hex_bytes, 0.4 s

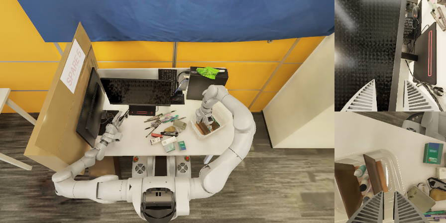R 253 1291 648, -2 100 4, -96 -1 -29, 20. L -332 1325 714, 37 7 93, 14 98 -13, 53. Camera 1473, 1 87 49, 100 -1 0

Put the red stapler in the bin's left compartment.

7B3A507FF8157FC8CCD0F8008008008008008008DD
